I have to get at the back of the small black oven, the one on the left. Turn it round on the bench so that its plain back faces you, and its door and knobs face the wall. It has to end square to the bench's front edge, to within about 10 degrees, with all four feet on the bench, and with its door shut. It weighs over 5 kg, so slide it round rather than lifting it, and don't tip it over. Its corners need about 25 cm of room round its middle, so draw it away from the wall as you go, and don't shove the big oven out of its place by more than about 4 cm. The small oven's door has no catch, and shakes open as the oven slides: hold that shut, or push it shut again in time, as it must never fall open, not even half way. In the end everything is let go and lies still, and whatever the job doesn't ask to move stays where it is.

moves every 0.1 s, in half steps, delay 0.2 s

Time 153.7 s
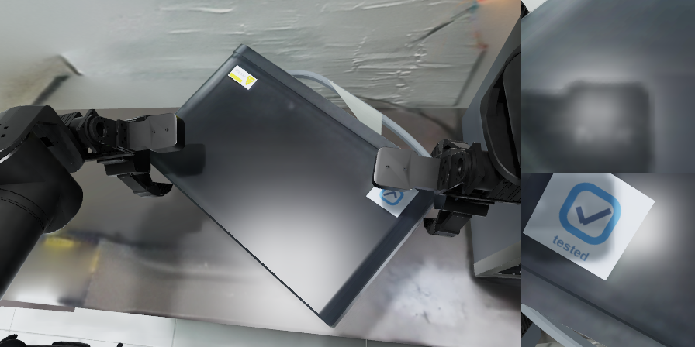C568 R536669301489597521518481597086e608572277 L425671321517597519504519402086e415575231

R464468561517498511500 L546536447486506491500
R466464561517498511500 L545538445486506491500
R466460562517498511500 L545534443485506489500
R466460562516496509500e496492501 L555542431483506487500
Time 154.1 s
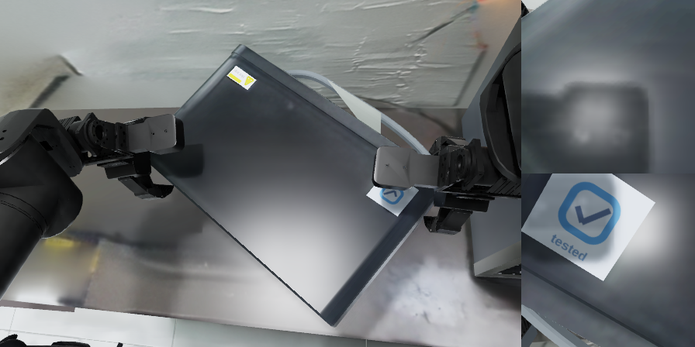C568 R536669302489597520514481597088e607571277 L425671320518596520506520402087e415574230

R463466557514496509500e494496501 L561544423483506485500
R461468549513496512500 L549540432483506489500
R461468547513496512500 L579554403478508482500e495490485
R463466549513496512500 L552536427483506489500
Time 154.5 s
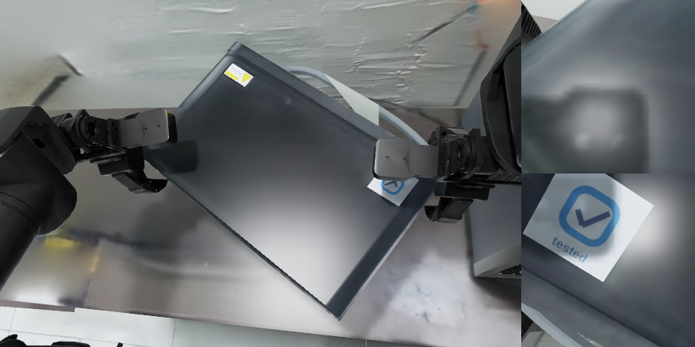C568 R536668306489597521511480597087e607571277 L424671320519596522510521403085e415574230

R463464549514494509500 L579552399476508483500e495488485
R464462551514494509500 L551540424481506490500
R465464544512498510500 L586558394474510483500e495490487
R453464547513496512500 L568548408477510487500e496490489
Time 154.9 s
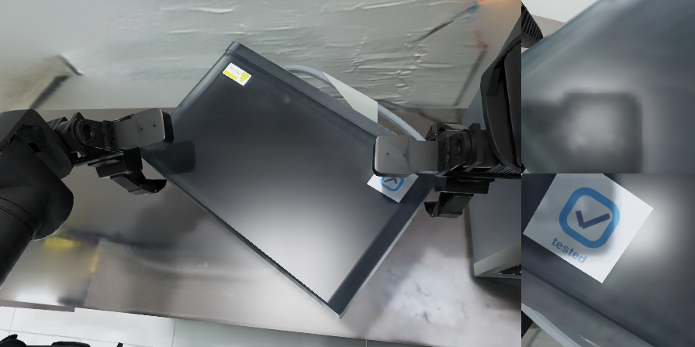C568 R536668308489597522508479597086e607569277 L422669322518595526514523404085e415572229

R460468541512496510500e496502501 L594566384471512482500e495490485
R460468543513496512500e500504500 L556546420479508490500
R461466537511498512500 L587566389472514484500e498496490
R463462539513496512500 L556550416478510491500
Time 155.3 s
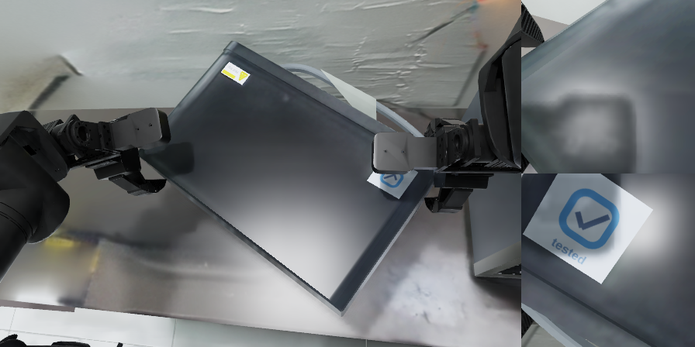C568 R536668309489597521506479598087e607570277 L422668321519594527517524404086e414571228

R463466537511496512500 L592572386470516484500
R461470539510496510500 L560550418479510488500
R463476537510496510500 L590572386470516484500
R463474537512494510500 L561552413477512489500
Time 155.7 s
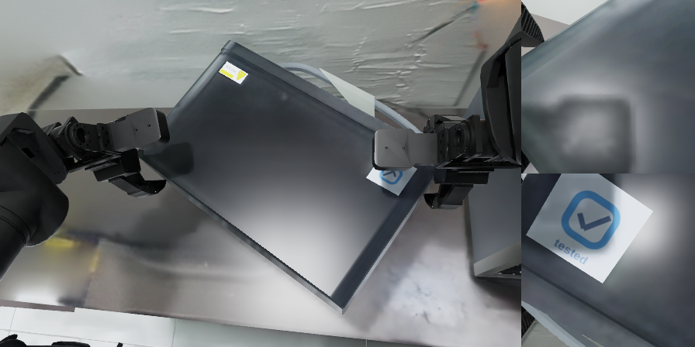C568 R536667311488597521505479598086e607570277 L422668321520594528519524405086e414570228

R464470534510496510500e500504500 L596574383468516482500
R464466534510496510500e500504500 L561554413475510489500
R466468532510498510500 L599580379466516483500
R466468532512498510500 L606582377465518481500
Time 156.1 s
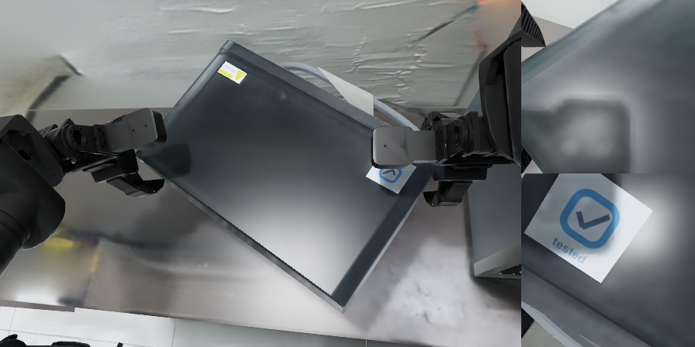C568 R535668311488597521503479598088e607570277 L421667321519594529520525405086e414569227

R500500500500500500500 L500500500500500500500
R500500500 L500500500500500500500
R497496503 L495498505
R497496503 L489492506
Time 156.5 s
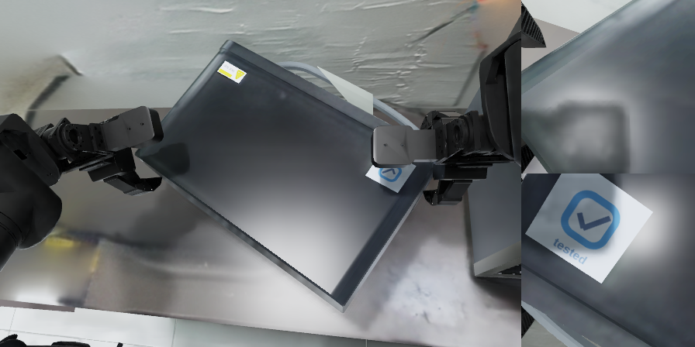C568 R535667312488597521503479598086e607570277 L420666322519594530521526406085e414569227

R497496503 L497496503
R495496505 L497496503
R495496505 L497496503
R502498500502504502500 L496500501494506501500
R509500496500508502500 L498506498488512503500
R512502491498510502500 L508514490486510503500
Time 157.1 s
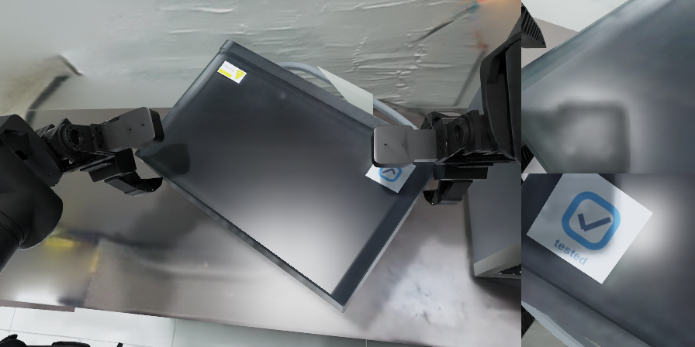C568 R535667311488597522504478598085e608571277 L419666323518594529519526405084e414570228

R516504488498510502500 L514514481488508503500
R507506486497504503500 L520516479492508500500
R500504492 L528522478493506497500
R499502496 L530528477491504496500
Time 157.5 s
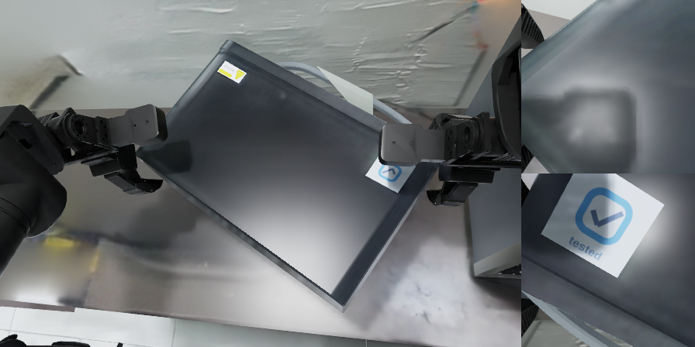C568 R538667311487597523510479597083e610573276 L421667321519596522512520403084e415573229

R500506498 L529528475491504496500
R500506498 L536528470490506494500
R501504496 L543528464488508492500
R501504496500498498500 L541522454488506492500
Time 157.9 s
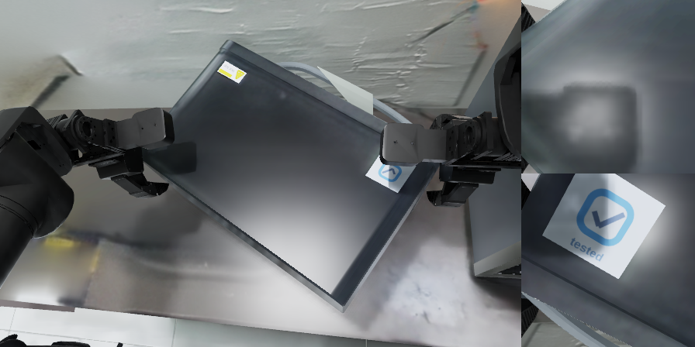C568 R537667311487597522510479597083e610573276 L423669320519596521512518402086e415573229

R503504495500496498500 L541520442488504490500
R503502495500494498500e497484503 L543524435488502490500
R501500496500492498500e497482503 L546526439490502490500
R505500497499492496500 L548528437489504488500
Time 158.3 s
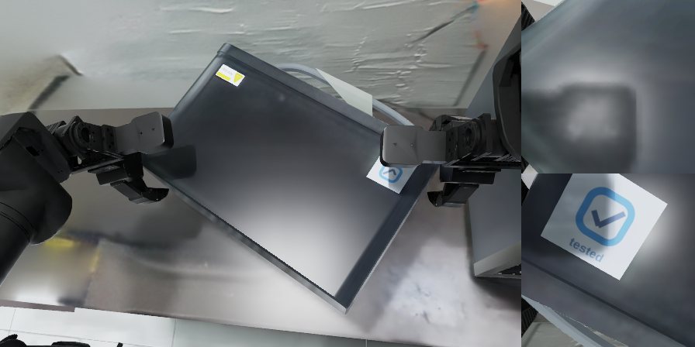C568 R537668311487596523508478597083e610572276 L423669317520596521516518403086e414570228

R503502495499492496500 L547526435487504488500
R502502498500492498500 L551528432487504488500
R502502498500492498500 L550524430487502486500
R503502497500494498500 L552520427487502486500
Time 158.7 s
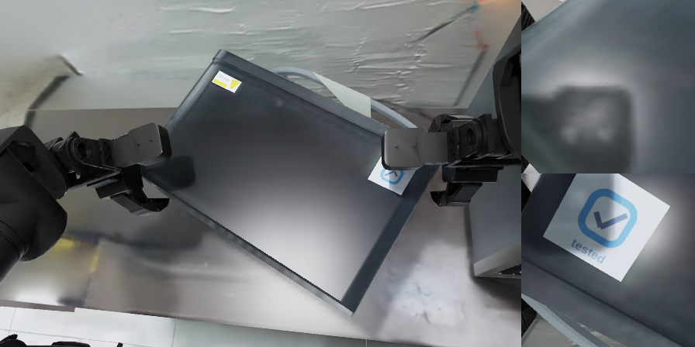C568 R538668311487597522502478598083e610570277 L423669312520595523521519404086e413566225

R503502497500494498500 L552520429487504486500
R503502497498494498500 L553518433487504486500
R505500497500492498500 L555518433489504486500
R504500499500492498500e506506499 L568524426486504485500
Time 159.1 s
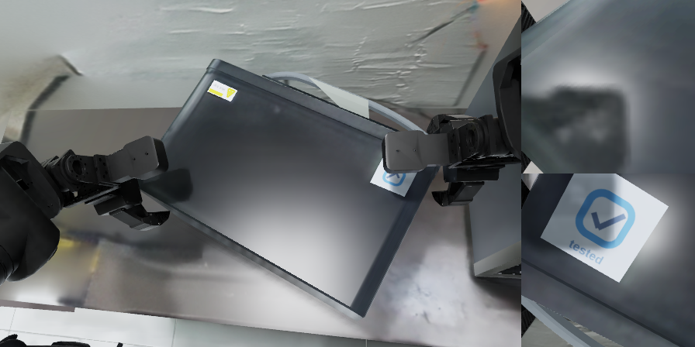C568 R538668311487597521497478598083e610568277 L423669306522595523526517405087e412561222

R503502497497494497500e504510499 L560522428487502486500
R503504493498496498500 L590526397483502479500e497472478
R503502495500494498500 L565524412484502485500
R503506495 L594528396481504478500e498478480
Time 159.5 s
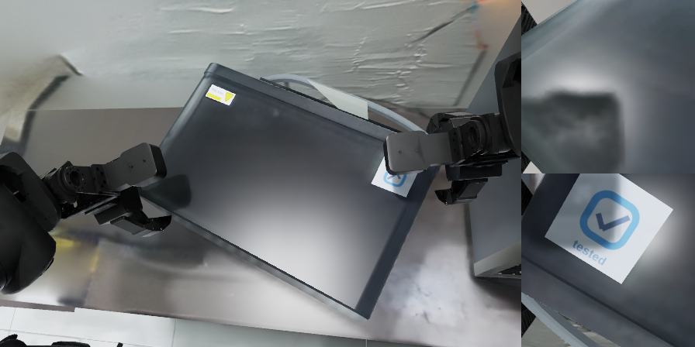C568 R539667312487597521492478597083e611568277 L421669306521595525529519406085e412558221

R503506497500496498500 L566526416483506485500
R502504498 L604534396479508478500e499488484
R502502498500496498500 L570528417482506483500e499496486
R501502496e506510499 L597532401479508478500e499494484
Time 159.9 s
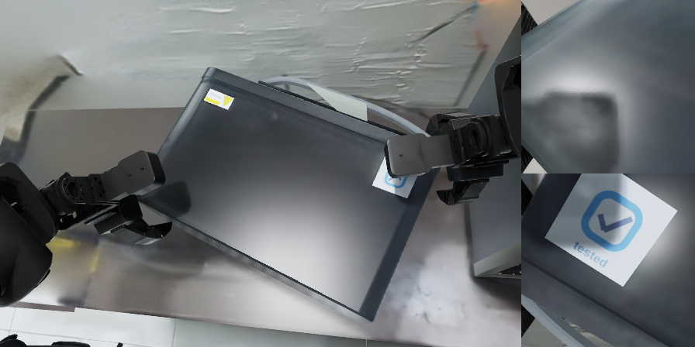C568 R539668312487597521490478597083e611568277 L422669302521594527533519408086e412555219

R503502495498494498500e508510498 L568522418483506485500
R500504492 L601528398479508478500e499488484
R502500498500496500500 L587530401479508480500e499494484
R502500500500494498500 L575522410484504481500
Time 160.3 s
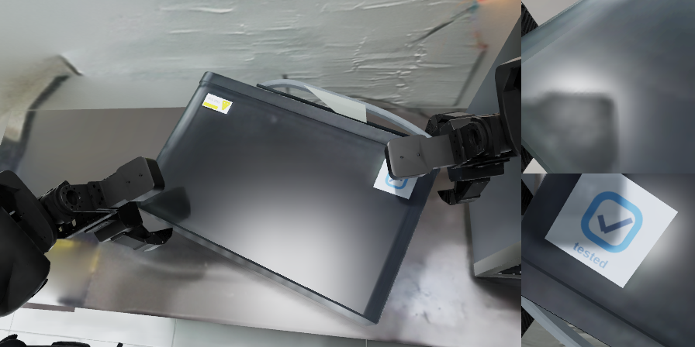C568 R539668311487597520486479597083e611568277 L422669300522594527536518408086e412553218

L616532385478508474500e500484482
R502504502502496498500 L577526410480506484500
R502504502 L610532392478508476500e501492484
R502504500500494498500 L578522414482506481500e499496484
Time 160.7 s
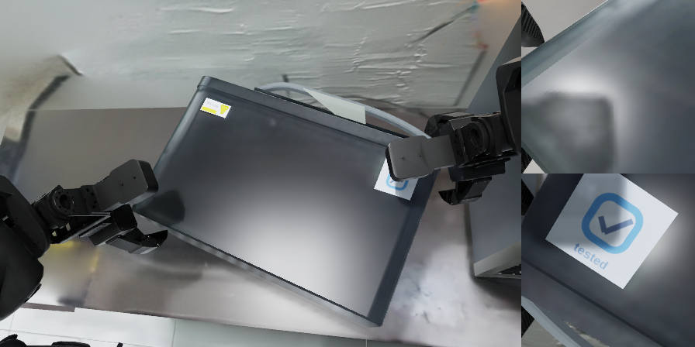C568 R539668312488597520484478596083e612568277 L423668297522593528539518410086e412552217

Re508512498 L617534389478510474500e500494482
R502500500500496498500e508512498 L580522413482506481500
R501502494 L621534386478510474500e501494485
R502500500500494500500 L597528391479508478500e500492482
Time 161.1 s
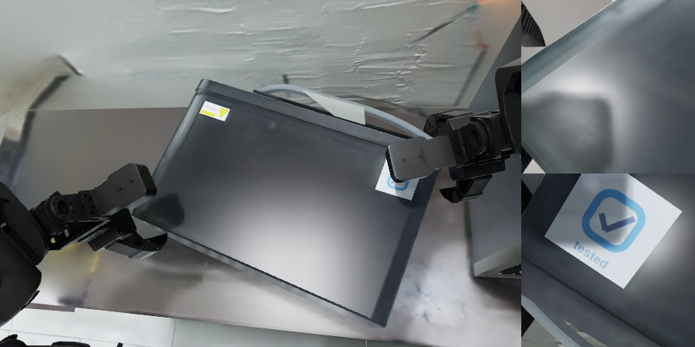C568 R539668312488597520481478596083e612568277 L425668294524593529541517410086e412551217

R500502502 L628534374476510473500e500490480
R500500500500500500500 L500500500500500500500
L500500500500500500500
L489500515
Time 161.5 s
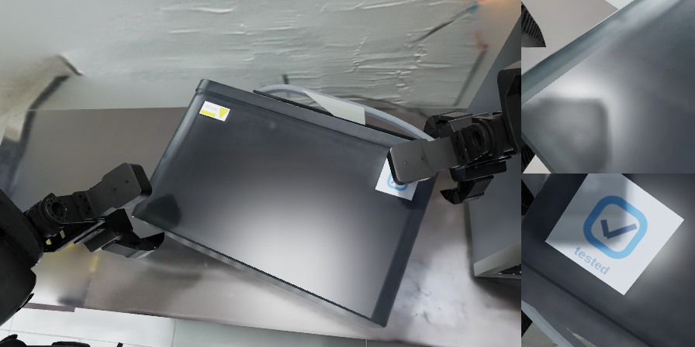C568 R540668312487597520480478596083e612569277 L421667296522593531542520411085e412550216

L485500517
L492498512
L494496511
L496496511
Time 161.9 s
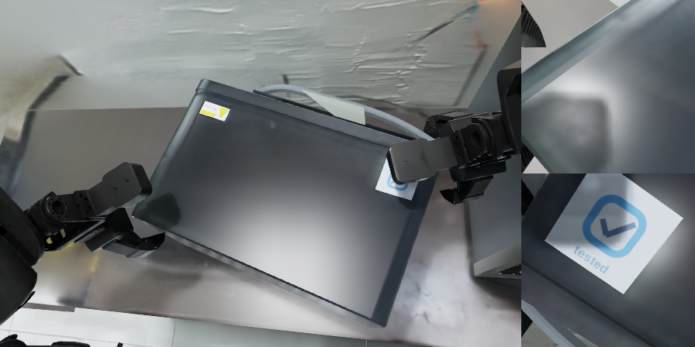C568 R539668312487597519480478596083e613569276 L421668297522593529542518411086e412551217

L496496509
R504500491500502502500 L495494507498506502500
R511498483498508502500 L495492503495514503500
R501498484497512503500 L503496497494514501500
R484500491498514502500 L512504489494510501500
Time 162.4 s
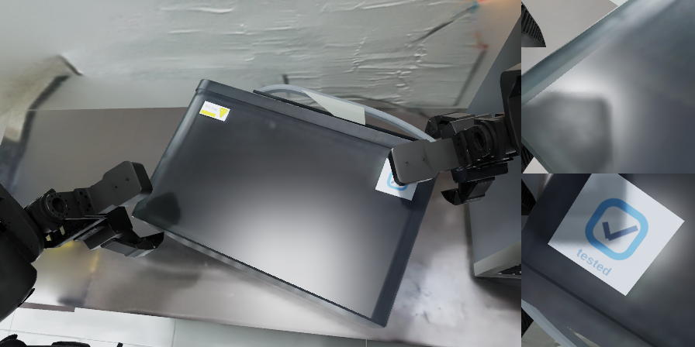C568 R541668310487597519483479596083e613570276 L420667297522594527537517409085e412551217

R483504498498508502500 L525510482493508497500
R485504499 L534514478495506495500
R492502500 L534514478494504493500
R493500497 L534518478492504493500
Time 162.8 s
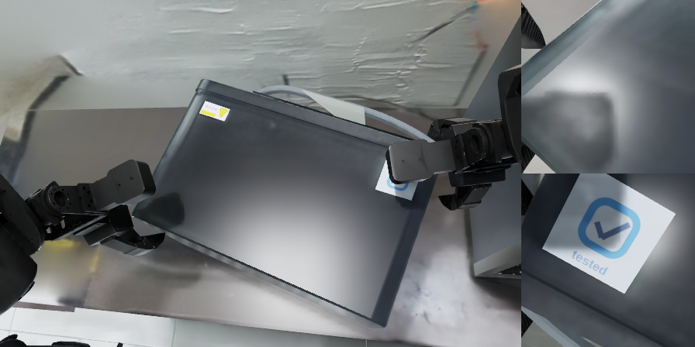C568 R539669310487597519489479597083e613573276 L424667296524594523532515406084e412552217

R495500497 L538518477492506491500
R495500497 L547518473492506490500
R496500499500496500500 L547512463492504490500
R496500499500494500500 L548510455491502488500
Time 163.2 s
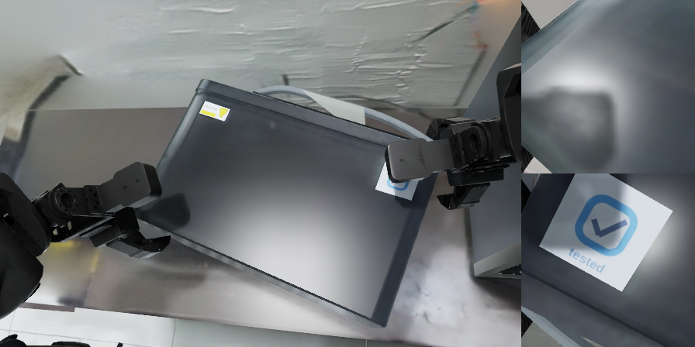C568 R539669310487597519489479597083e612573276 L425668295525594523532514406086e412551217

R498498498500494498500 L548508447491502488500
R500502502502494498500 L550512448491502488500
R503502503502492498500e504502499 L555514449491502488500
R504502501500492498500 L567514432490500484500e501486485
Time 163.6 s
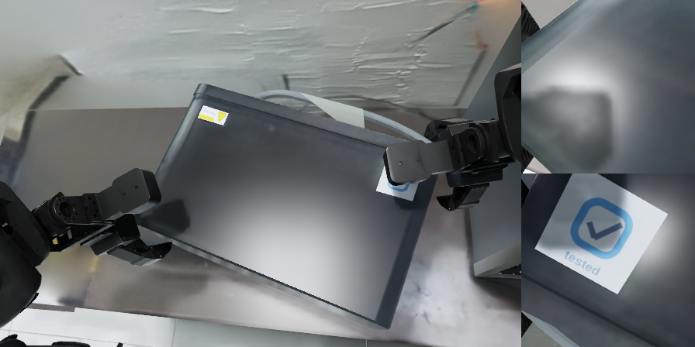C568 R538669310487597519486479597083e612572276 L425668293525594523535513407085e412549216

R504504499500494500500 L560514436488500484500
R504504501500494500500 L577512420488500480500e502482481
R504502501500494498500 L563512429488502484500
R505500503502494498500 L582510415488500480500e502482479
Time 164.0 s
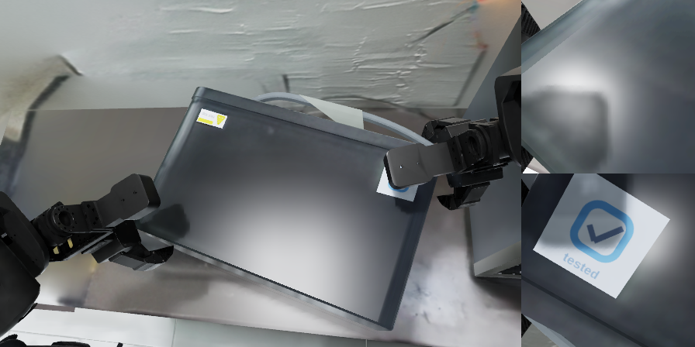C568 R538669309487597518481479596083e613572276 L425668290525593525540513410086e413547215

R505500505502492498500 L566510425486502485500e502490481
R505500503500492498500 L581512429488502480500e501494484
R505500505500494498500e504502499 L572510435490500482500
R505500505502494498500e506506499 L568508446490502484500
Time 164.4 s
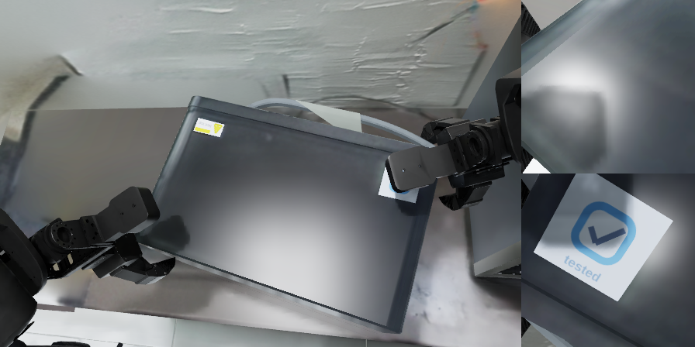C568 R539669310487597518476479595083e613571276 L427668283526593525546511412087e413544213

R504502501500494498500 L570506444490504482500
R506500501500494498500 L570504446490504482500
R507500503502494498500 L570500446492502481500
R507500505502494498500 L571500448492502481500
